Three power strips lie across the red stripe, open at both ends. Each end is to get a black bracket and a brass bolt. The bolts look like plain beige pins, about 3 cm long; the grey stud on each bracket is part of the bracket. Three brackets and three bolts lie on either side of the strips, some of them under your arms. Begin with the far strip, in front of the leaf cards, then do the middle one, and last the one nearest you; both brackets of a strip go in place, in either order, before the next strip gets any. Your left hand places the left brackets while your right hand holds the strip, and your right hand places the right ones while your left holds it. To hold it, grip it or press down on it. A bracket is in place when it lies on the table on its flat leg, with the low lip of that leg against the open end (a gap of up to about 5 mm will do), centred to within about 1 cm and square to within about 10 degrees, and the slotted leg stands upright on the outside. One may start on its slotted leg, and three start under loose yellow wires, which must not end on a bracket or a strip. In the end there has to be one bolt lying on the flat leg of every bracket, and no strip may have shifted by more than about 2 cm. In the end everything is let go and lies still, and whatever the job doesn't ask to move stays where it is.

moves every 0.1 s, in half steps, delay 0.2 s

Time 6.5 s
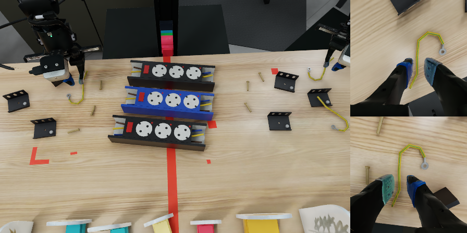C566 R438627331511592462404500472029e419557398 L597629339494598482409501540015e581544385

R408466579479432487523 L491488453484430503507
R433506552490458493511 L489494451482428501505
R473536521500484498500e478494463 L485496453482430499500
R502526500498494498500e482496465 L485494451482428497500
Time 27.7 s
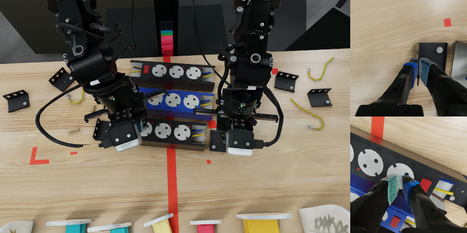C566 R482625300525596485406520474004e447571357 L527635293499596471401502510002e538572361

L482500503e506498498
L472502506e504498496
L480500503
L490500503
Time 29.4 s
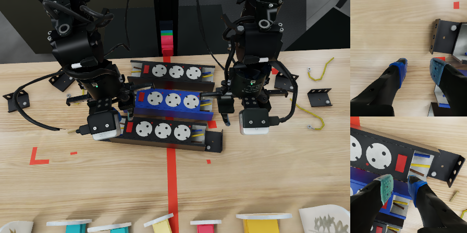C566 R468622306512598486401511492022e440572363 L535624306506597476401503488030e544573371

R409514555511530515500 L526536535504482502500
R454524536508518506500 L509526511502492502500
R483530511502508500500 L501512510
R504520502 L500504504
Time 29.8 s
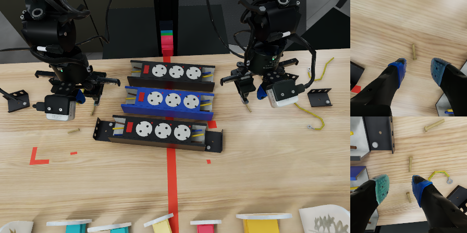C566 R449625315498600491401499514026e432571371 L543628317508598482405502469032e547574381

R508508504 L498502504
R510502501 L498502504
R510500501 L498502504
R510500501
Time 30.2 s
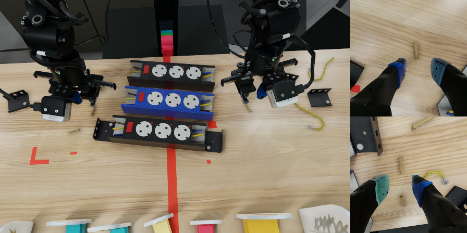C566 R449628315497600491401498515026e432571372 L543628317508598482405502469032e547574381

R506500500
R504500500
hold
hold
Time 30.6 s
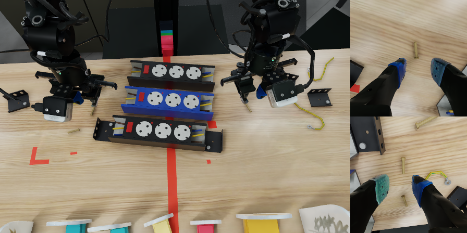C566 R450628315498600491401500515026e433571372 L543629317508598482405502469032e547574381

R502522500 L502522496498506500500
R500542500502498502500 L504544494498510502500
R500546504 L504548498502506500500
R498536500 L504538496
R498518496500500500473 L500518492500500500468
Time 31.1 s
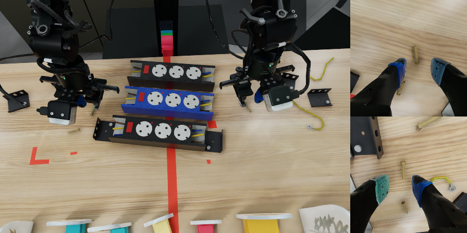C566 R450634316498600492401499515026e434572371 L544636318507598482404501473032e546574381

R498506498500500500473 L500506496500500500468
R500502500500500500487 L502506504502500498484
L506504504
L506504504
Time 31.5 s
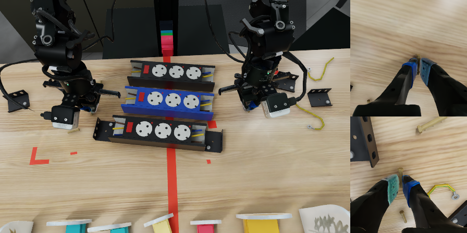C566 R449636315498600491401499515004e435572371 L543637315505598480404499473004e545574379

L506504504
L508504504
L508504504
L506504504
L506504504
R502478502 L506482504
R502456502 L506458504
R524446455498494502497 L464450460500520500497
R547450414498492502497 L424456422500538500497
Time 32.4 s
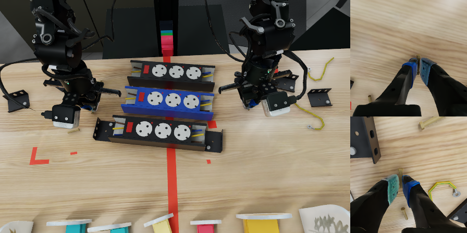C566 R451632315499600494401500514004e436571367 L542633316505598483403501474004e544574375

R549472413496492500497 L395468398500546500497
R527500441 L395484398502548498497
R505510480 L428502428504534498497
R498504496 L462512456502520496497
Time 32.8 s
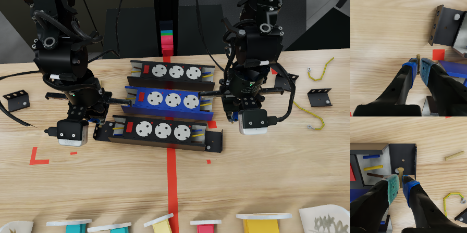C566 R459628302500600492401501510004e439570359 L524628300499599483400500502004e541572364

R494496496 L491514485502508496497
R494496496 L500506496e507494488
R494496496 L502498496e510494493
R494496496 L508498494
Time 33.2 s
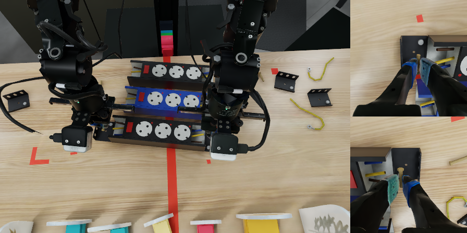C566 R460628302500600493401501510004e441570357 L519629295498599484401500511004e536569355

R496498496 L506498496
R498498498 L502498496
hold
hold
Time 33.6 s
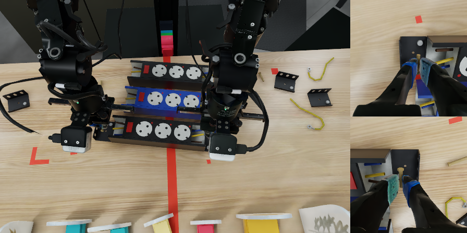C566 R459628302500600492401500510004e441570357 L519629294499599484401501511004e537569354

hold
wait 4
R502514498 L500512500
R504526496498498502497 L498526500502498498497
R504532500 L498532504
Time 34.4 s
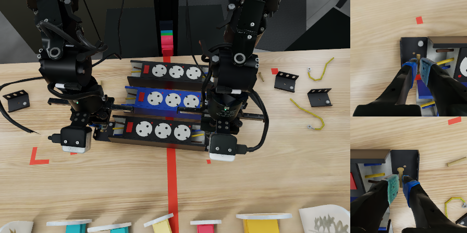C566 R459630301499600492401500510004e442570357 L520631294500599483401502510004e536568354

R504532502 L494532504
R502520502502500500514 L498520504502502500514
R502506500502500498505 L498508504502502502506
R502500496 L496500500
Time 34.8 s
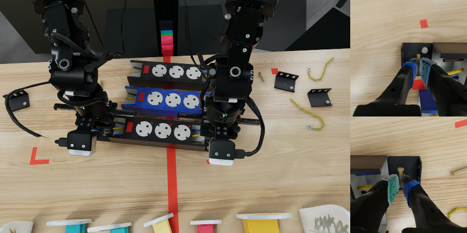C566 R459635302498600492400499509007e443570357 L520635294501599484400503509007e535568353

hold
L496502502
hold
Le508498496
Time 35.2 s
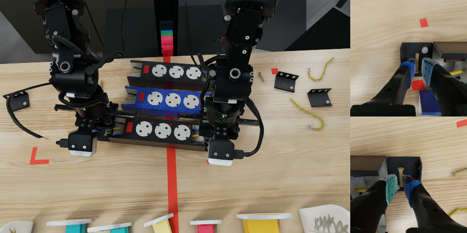C566 R459635301498600492400499509007e443570356 L519636294500599484401501510009e535568352

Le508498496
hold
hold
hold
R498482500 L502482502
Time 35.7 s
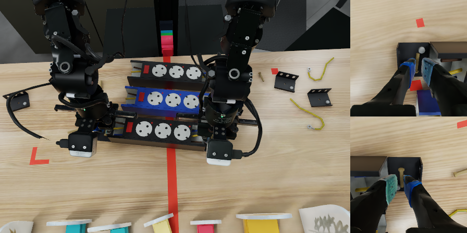C566 R459634302498600492400499509007e442570357 L519635294500599485401501511008e537568353

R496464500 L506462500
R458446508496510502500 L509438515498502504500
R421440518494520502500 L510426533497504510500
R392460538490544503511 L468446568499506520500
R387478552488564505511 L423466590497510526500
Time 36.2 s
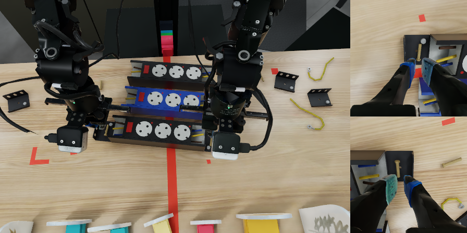C566 R452626303498600491401499515007e438570361 L521625297497599485401499512008e541569358

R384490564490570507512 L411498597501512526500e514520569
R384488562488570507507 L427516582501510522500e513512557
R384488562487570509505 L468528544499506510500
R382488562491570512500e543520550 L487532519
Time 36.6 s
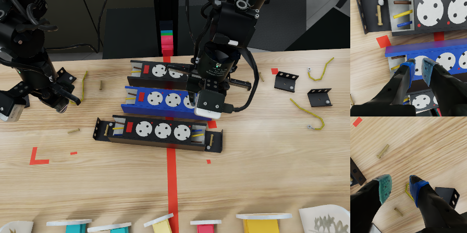C566 R429622312489598485420500560023e431571374 L508622313480597484403483517008e545573368

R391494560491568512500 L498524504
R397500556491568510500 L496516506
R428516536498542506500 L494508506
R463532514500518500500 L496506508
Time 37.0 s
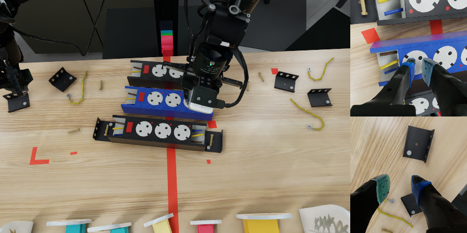C566 R404621323472595488459499591025e437573380 L507627315479596483403482518008e545574372

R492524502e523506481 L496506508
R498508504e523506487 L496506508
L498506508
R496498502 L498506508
